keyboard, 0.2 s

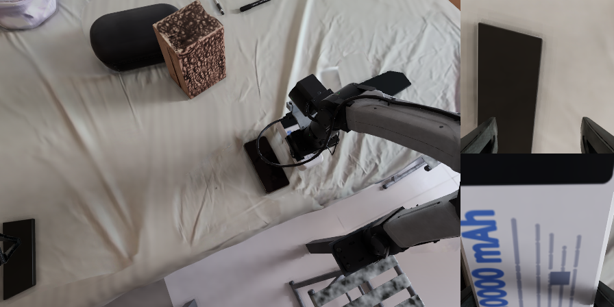R 199 660 263, -3 100 5, 92 1 40, 67. L -500 610 11, 1 95 32, 92 -13 36, 62. Camera 708, 0 94 35, 100 0 0

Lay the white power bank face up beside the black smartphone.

R> f6 x40 L> a5 f2 s2 k1 e2 j1
